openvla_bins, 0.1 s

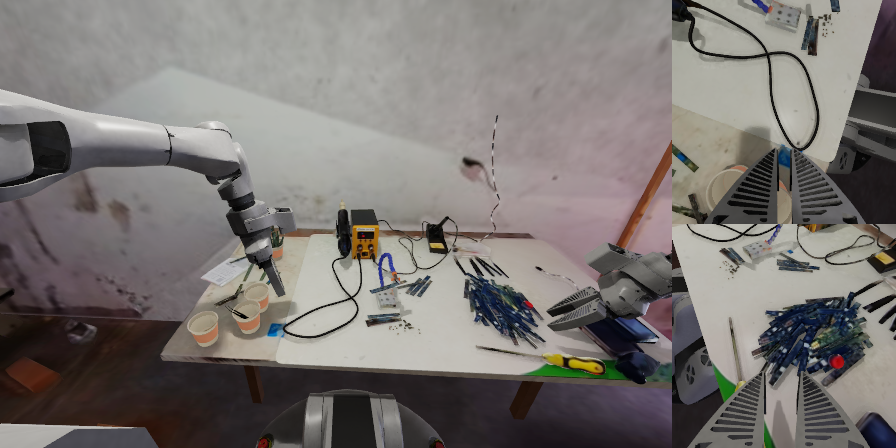R 529 228 654, -42 63 65, 54 -40 74, 42. L -145 167 700, 24 87 42, 30 35 -89, 15. Base. Camera 583, -1 -89 -45

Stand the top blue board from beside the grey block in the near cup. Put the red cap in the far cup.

133 121 139 126 142 134 93 147 129 132 130 139 116 32 128 128 128
